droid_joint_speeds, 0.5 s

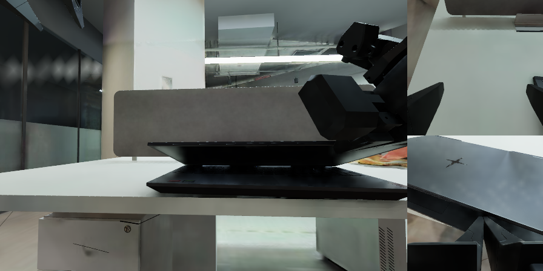R joints 44 55 7 13 22 13, 235 -173 73, 80 26 -54, 31 -95 1, 0. L joints -1 71 80 -48 1 0, 355 302 320, 78 -2 -63, -2 -100 1, 86. Camera -49 -17 77, 100 7 4, 7 -100 -1

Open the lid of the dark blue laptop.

[-0.29, 0.14, 0.30, 0.50, -0.02, -0.28, 1.00, 0.00, 0.00, 0.00, 0.00, 0.00, 0.00, 0.00]
